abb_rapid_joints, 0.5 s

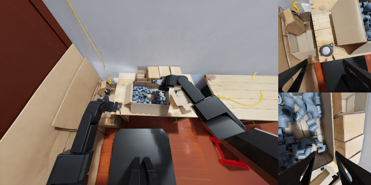R joints -25 21 31 -83 3 49 56, 587 -154 143, 45 10 -89, 88 -19 43, 55. L joints -12 -12 0 109 12 -8 -69, 426 231 130, 44 -9 -89, -21 -98 -1, 94. Torso joints 85. Base. Camera 217 24 670, 50 0 -87, 0 -100 0
T_ROB_R: MoveAbsJ [-25.3,21.5,31.1,-83.0,3.0,48.7,56.3], vmax, fine, tool0;
T_ROB_R: g_MoveTo 54.6;
T_ROB_L: MoveAbsJ [-12.1,-12.3,-0.2,108.6,12.5,-7.8,-69.5], vmax, fine, tool0;
T_ROB_L: g_MoveTo 94.2;
Set_torso [85.1];
Set_base [0.0,0.0,0.0];

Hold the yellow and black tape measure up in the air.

T_ROB_R: MoveAbsJ [-33.5,18.6,39.6,-76.6,2.0,62.6,59.9], vmax, fine, tool0;
T_ROB_R: g_MoveTo 41.6;
T_ROB_L: MoveAbsJ [-12.2,-12.3,-0.8,105.5,12.2,-8.0,-66.7], vmax, fine, tool0;
T_ROB_L: g_MoveTo 94.0;
Set_base [-0.1,-0.1,0.0];
